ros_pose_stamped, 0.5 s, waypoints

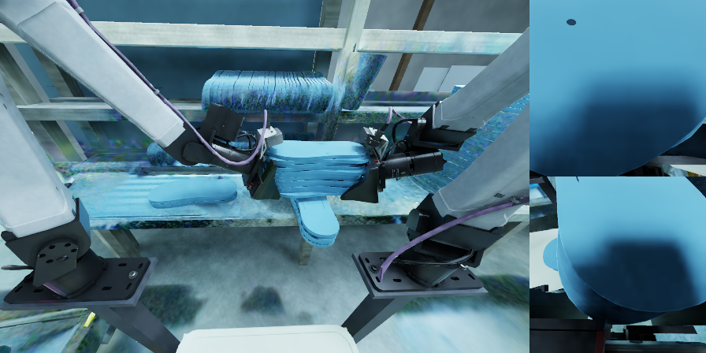R 211 -244 70, 29 87 -40, 96 -29 5, 82. L 219 -42 69, 19 -87 -46, -98 -21 0, 87. Camera -157 -4 351, 83 -4 -56, -3 -100 2
right_pose: {position: {x: 0.2106, y: -0.2444, z: 0.0701}, orientation: {x: -0.664, y: -0.508, z: -0.453, w: 0.311}}
right_gripper: {position: 0.0822}
left_pose: {position: {x: 0.2187, y: -0.0423, z: 0.0690}, orientation: {x: 0.665, y: -0.536, z: 0.405, w: 0.327}}
left_gripper: {position: 0.0869}

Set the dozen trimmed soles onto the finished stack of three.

right_pose: {position: {x: 0.2076, y: -0.2242, z: 0.1032}, orientation: {x: -0.659, y: -0.475, z: -0.464, w: 0.354}}
right_gripper: {position: 0.0696}
left_pose: {position: {x: 0.2189, y: -0.0456, z: 0.1112}, orientation: {x: 0.630, y: -0.542, z: 0.434, w: 0.349}}
left_gripper: {position: 0.0819}
